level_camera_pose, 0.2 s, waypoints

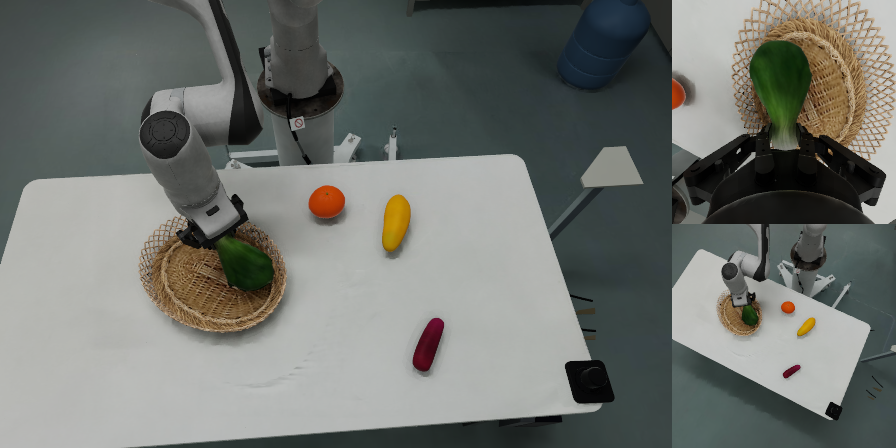R -230 810 406, 1 100 1, -77 1 -64, 37. Camera 887, 1 88 47, 100 -1 0
R442703352501600501423501436037

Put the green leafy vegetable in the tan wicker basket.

R443710350501600500424501435000
